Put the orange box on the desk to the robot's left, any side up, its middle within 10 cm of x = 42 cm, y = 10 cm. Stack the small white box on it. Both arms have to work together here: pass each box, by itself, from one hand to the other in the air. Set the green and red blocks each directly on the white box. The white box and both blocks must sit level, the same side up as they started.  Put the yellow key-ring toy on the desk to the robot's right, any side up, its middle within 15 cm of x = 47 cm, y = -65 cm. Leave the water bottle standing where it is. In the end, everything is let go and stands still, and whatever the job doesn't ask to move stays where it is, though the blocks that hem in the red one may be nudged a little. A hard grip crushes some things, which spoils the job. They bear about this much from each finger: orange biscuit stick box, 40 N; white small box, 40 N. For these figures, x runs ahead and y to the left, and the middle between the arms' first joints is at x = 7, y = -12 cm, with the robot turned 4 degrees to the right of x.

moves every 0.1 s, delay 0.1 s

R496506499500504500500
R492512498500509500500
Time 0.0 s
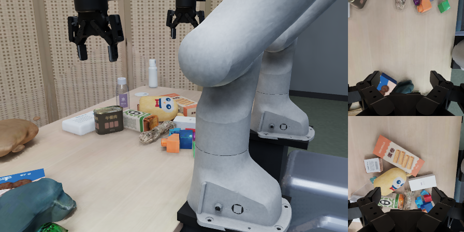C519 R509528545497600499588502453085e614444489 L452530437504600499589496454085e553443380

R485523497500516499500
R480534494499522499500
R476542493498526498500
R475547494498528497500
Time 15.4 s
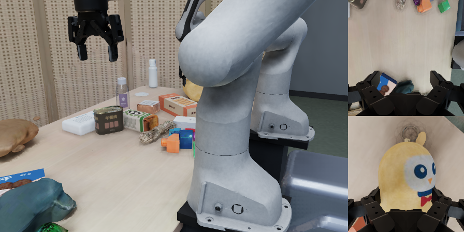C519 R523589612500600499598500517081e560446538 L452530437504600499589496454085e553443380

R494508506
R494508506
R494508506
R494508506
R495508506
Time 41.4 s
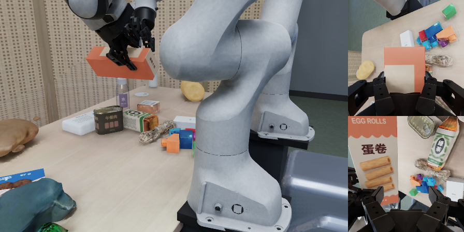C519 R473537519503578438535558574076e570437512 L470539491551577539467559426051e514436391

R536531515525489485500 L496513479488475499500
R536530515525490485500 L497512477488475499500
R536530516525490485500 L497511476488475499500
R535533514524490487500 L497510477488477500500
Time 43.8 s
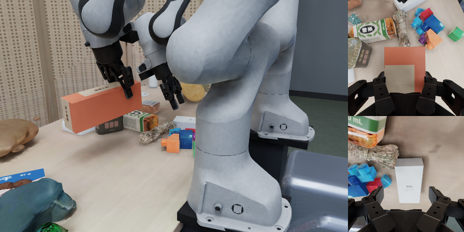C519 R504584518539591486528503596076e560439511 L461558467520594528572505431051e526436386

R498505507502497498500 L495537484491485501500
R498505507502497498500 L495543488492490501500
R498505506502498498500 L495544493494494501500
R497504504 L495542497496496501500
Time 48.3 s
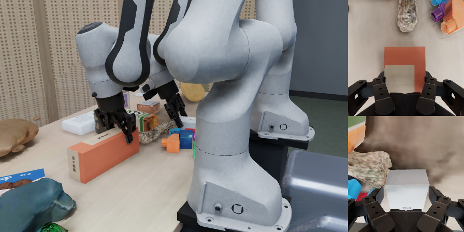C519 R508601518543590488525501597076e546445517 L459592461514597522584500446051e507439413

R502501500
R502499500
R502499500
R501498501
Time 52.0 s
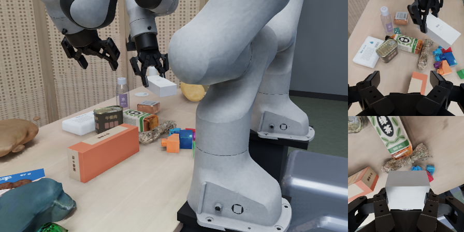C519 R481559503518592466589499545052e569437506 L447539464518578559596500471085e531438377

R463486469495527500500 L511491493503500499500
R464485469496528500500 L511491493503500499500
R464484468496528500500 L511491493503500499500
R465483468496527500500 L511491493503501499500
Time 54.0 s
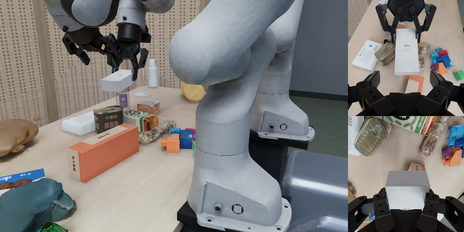C519 R459552490488592463596501471052e569437503 L450536463519576562596500470085e535439374

R494491485496501501500 L502503500
R494491484496500500500 L502503500
R494491484496500500500 L502503500
R494492484496500500500 L502503500
R494492484496500500500 L502503500
R494492484496500500500
R494492484496500500500
R494492484496500500500
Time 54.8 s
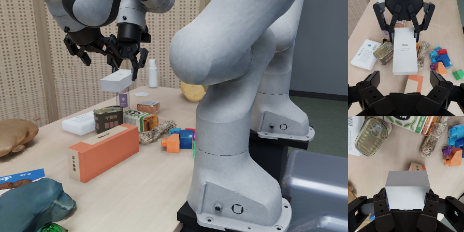C519 R458551490488592463596501471052e569437503 L450536463520576561595500470085e535439374

R495492486496500500500
R497495490497500500500
R499498495
hold
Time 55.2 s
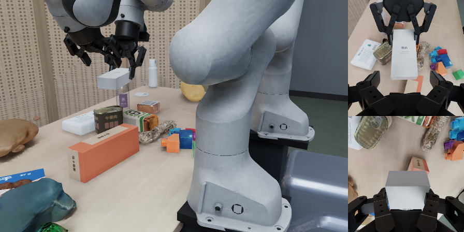C519 R457549487487591461596501471052e569437503 L450536463519576561595500470085e535439374

hold
hold
L500506505
L501513510501499499500
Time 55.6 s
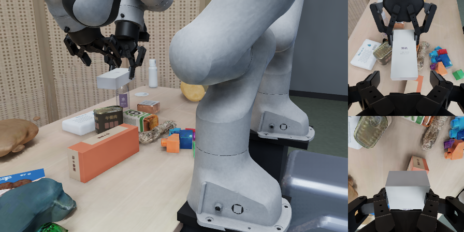C519 R457549486487591460596501471052e569437503 L450536463519576561595500470085e535439374

L503519515
L504525519
L504528521
L503530523
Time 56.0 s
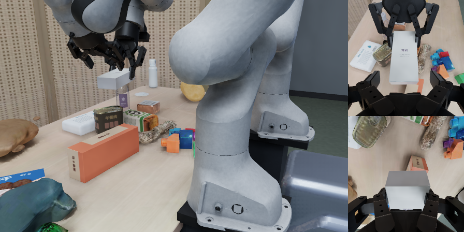C519 R457549486488591460596500471052e569437503 L452539465518575564596500472085e534439375

L501528521
L499526519
L497520514
L496515510
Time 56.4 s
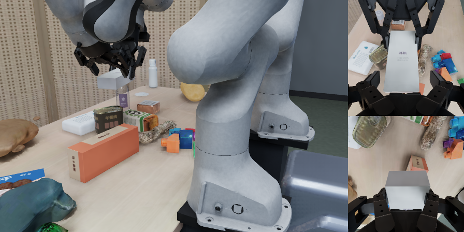C519 R457549486488591460596500471052e569437503 L454546470519575564596500472085e530438378

L495510508
L494507507
L494506507
L494504506
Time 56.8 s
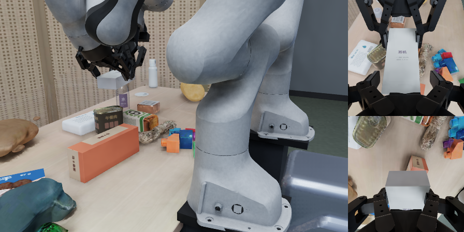C519 R457549486488591460596500471052e569437503 L454547471519575563596500471085e528437380

L495502504
L496501502
L496499501
L497499500
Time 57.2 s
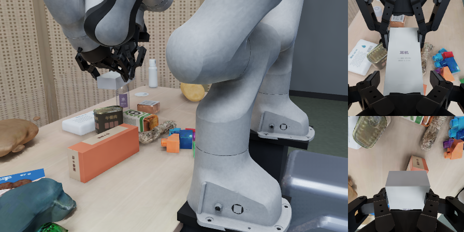C519 R457550486488591460596500471052e569437503 L453548472519576562596499471085e526437381

L497499500501500500466
L497499500501500500466
L497499500500500500468
L498499500500500500484
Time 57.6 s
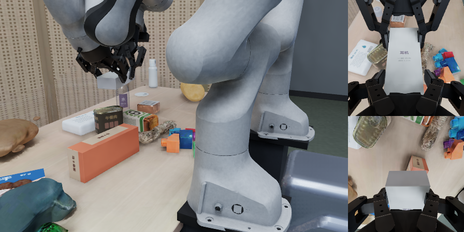C519 R457550487488591460596500471052e569437503 L453548472519576562596500471052e526437381

hold
hold
hold
hold
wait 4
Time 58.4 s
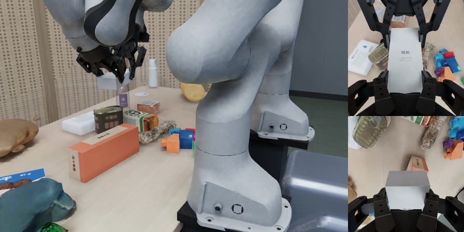C519 R457550487488591460596500471052e569437503 L453548472519576562596500471051e526437381

R500499499500500500533
R500499499500500500533
R500499499500500500533
R501500499500500500521
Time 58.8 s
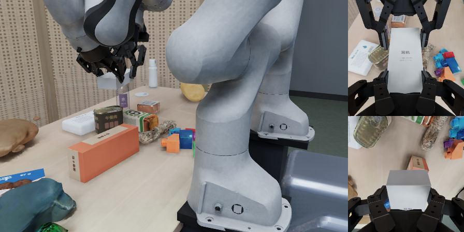C519 R457549487487591460596501471075e569437503 L453548472519576562596500471050e526437381

R502501499500500499509
R503502499
R503502499
R503502499
R503502499
R503502499
R503502499
R502502500
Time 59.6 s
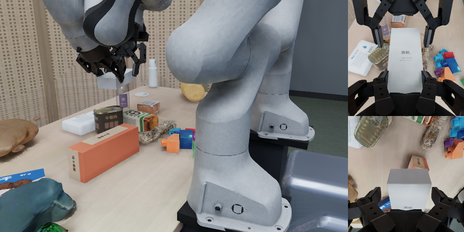C519 R457549486488591460596500471085e569437503 L453548472519576562596500471050e526437381

R503492504
R504482509
R507469515
R509458521
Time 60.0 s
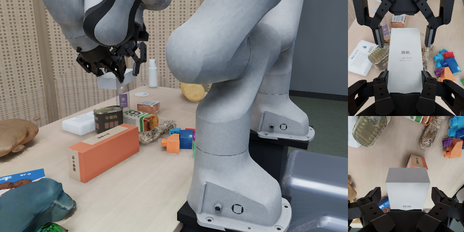C519 R457548486489590459596499472085e570437503 L453548472519576562596500471050e526437381

R523463515505499500465
R537473506509496500465
R545485499512495499466
R552496493514494499481 L498502492500502500500
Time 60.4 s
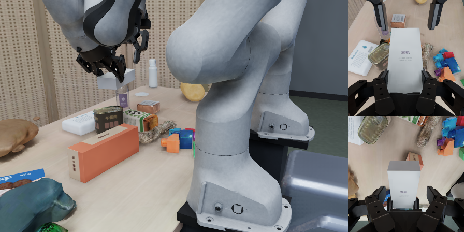C519 R462537488490591459597500475055e579436500 L453548472519576562596500471050e526437381

R555503490515494499495 L497505484500504500500
R556506488515494499500 L495507478500505500500
R556510488515494499500 L492510469500508501500
R554512489515494500500 L491513462500510501500
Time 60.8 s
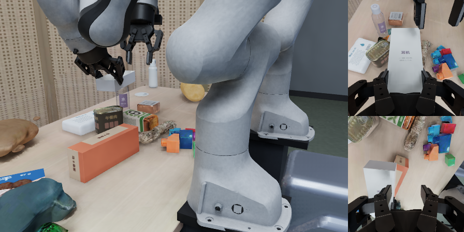C519 R474538482494594466598500481050e589436496 L453549468522576561595499468050e525437381

R552514490515494500500 L490516457500511501500
R549518490514495500500 L489519456500512501500
R546521490514495501500 L489521456500512501500
R544523490513495501500 L489523458500513501500
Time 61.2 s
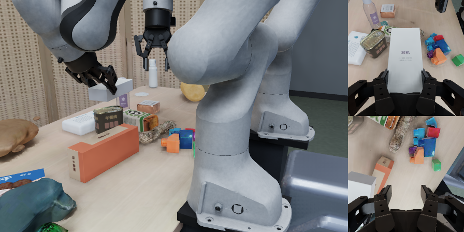C519 R489543474498597476599499490050e601439492 L450554453529576558590499457050e523437382

R531517497511497502500 L491518471500510501500
R528518497511497503500 L493524479500508501500
R528520496511497503500 L495531485500507501500
R531524492512497503500 L496539485500507501500
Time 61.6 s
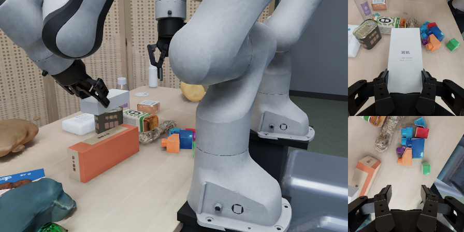C519 R497548470500598482600498494050e607441491 L448559445532577556587499451050e518436385

R535527489512496503500 L497538490501506501500
R535529488512496503500 L496534497501503501500
R534528489511496503500 L495529504
R529533492510497504500e515507495 L495519508
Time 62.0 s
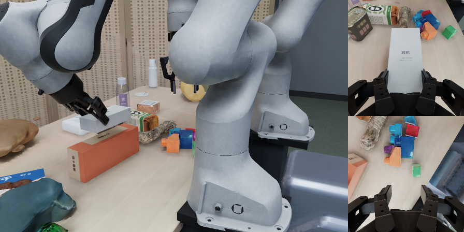C519 R509557462503600492600497500050e611442490 L448570439536577552584497446051e510437392

R523537494508497504500e504503494 L494511509503500502500
R519541496507498504500 L494506510503499502500
R512542500504499503500 L494502510503499502500
R507541501 L496501510503499502500
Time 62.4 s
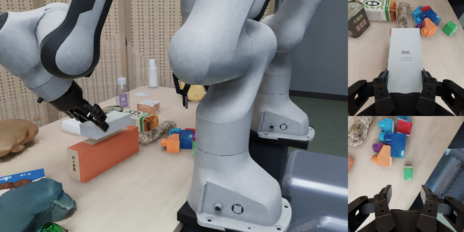C519 R515566460501600499600499504050e612443489 L448572439537578551584496446051e507437395

R503538501 L497501510504499502500
R501534500 L498502510504499502500
R500530500 L498502510504499502500
R499521501 L498502510503499502500
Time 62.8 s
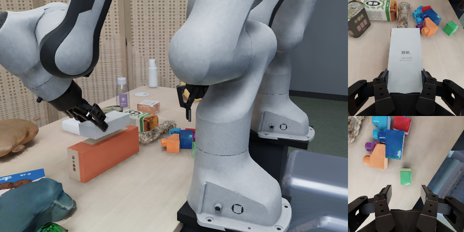C519 R517575459500600500600500505050e605441489 L447572439537578551584497446051e507437395

R498518502 L498502510503499502500
R497514503 L498502510503499502500
R497514503 L498502510503499502500
R497514504 L498502510503499502500
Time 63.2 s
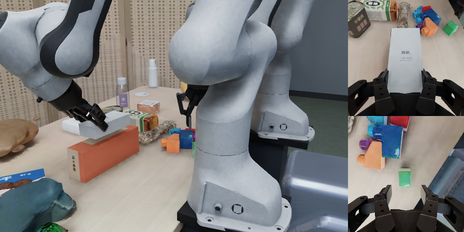C519 R517580459501600499600499505050e597439488 L447572439537578551584497445051e507437395

R498514504e480498494 L498502510503499502500
R498515505e479499494 L498502508503499502500
R498512505 L499503505
R498509504 L499503501
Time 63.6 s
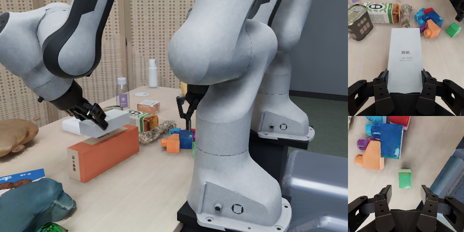C519 R517583459501600499600499505050e593438487 L447572442535577554584499446051e507437396

R498506503 L500502500
R498504503
R497504503
R497503503
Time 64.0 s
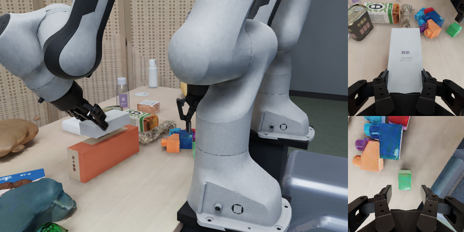C519 R517584459501600499600499504050e592438487 L447572442535577554584499446051e506437396

R497503503
R497503503
R497503503
R497503503
R498504503
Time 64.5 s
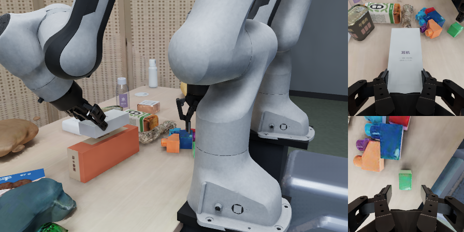C519 R516584459500600499600500504050e592438487 L446572442535577554584500446051e506437396

R500504502
R501503502
R502502502
R501501502
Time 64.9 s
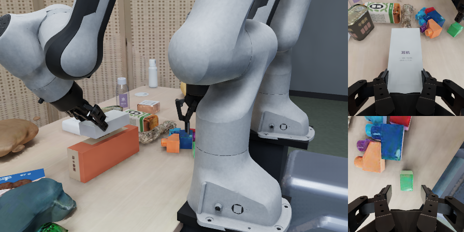C519 R516584459500600499600500504050e590438487 L447573442535577554584500446051e506437396

R501501502
R501501502
R501501502
R501501502
R501501502
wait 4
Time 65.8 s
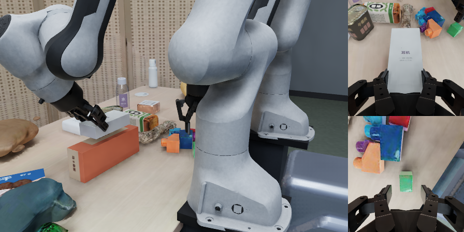C519 R516585460500600499600500503050e590438487 L447573442535577554584500446051e506437396

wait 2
R499508500501501500500 L499505500
R499516500 L499510500
R500524500 L500515500
R501530500 L500519499
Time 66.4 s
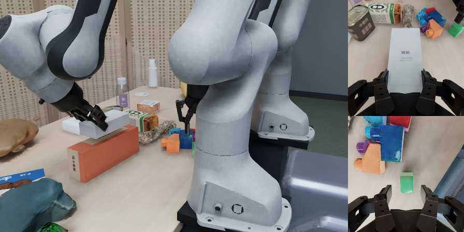C519 R516587460497600502600503502050e585438487 L447573442534576555585501447051e505437397

R501532498498501497500 L500520498
R502532496497501496500 L500519498
R502529495495502496500e407511554 L499514498
R502528495495501496500e417515547 L498509499
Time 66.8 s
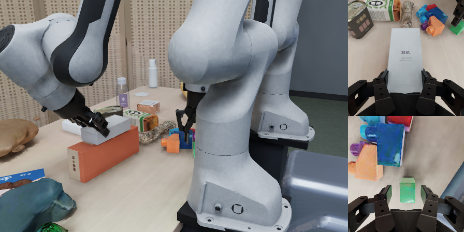C519 R516594460497600503600503503050e569438492 L448578442534576555585501447051e503438400

R502524498497501497500e435515534 L497505500
R502520500498501497500e452513522 L496503500
R501515501500501497500 L496503500
R497507500 L497503500
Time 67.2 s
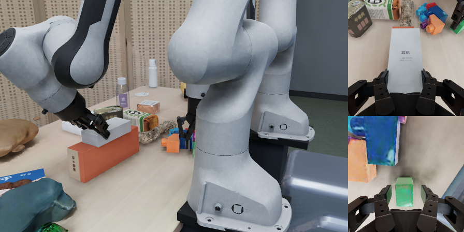C519 R518599460499600499600501501050e555440501 L448578442534576555585501447051e502438401

R492501500 L497503500
R490499502503498502500 L498503499
R491499504503499502500 L499503499
R492499505503499501500 L500503499
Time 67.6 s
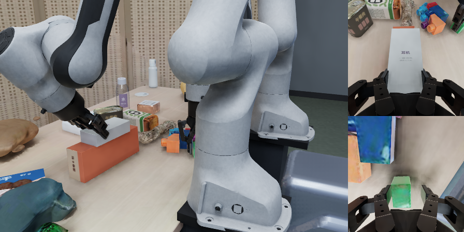C519 R518600458501600498600499501050e552442502 L447578442534576555584501447051e502438401

R492499506503499501460 L500503498500500499535
R492499506503499501460 L500503498500500499535
R492499506503499501460 L500503498500500499533
R492499506503499501466 L500501499500500499519
